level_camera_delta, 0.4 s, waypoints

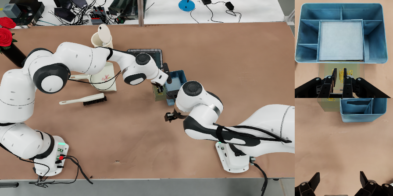R 162 955 308, 1 100 0, 98 -1 20, 88. L 87 1053 549, 30 95 6, 19 0 -98, 19. Camera 1141, 0 91 41, 100 0 0

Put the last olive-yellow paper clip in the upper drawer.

R500500500500500500501 L461453512498496505501
